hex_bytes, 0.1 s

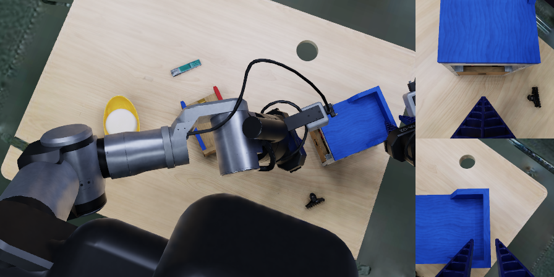R 363 1057 207, -21 81 54, 93 0 36, 29. L 192 1127 175, 58 81 10, 36 -14 -92, 0. Camera 1226, 0 99 16, 100 0 0

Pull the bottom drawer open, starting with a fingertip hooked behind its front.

7FA808806800800800BAC8008008007FA8017F3FFF
